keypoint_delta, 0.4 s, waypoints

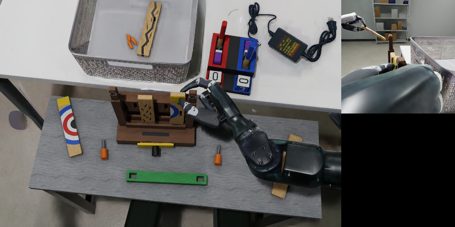R 21 739 323, -98 0 21, 21 -2 98, 12, tips -29 91 165, -31 130 175, -32 98 117, -51 101 113, -69 103 108. L -397 722 217, -15 58 80, 1 -81 59, 11, tips -12 103 166, -14 136 176, 0 104 118, 20 108 119, 38 109 119. Camera 875, 0 93 36, 100 0 0

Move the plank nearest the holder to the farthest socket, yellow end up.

R502508499502500514498500490t500500500i500500500 L500500500500510494501492507t500500500i500500500r500500500
